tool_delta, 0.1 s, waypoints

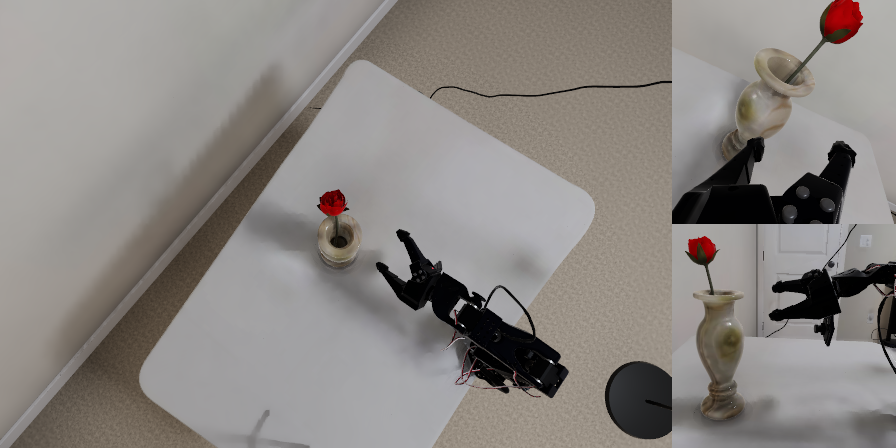R 84 794 83, -74 39 55, 38 -43 82, 53. Camera 975, 0 99 17, 100 0 0

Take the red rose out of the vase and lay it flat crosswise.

R517508507497506514491
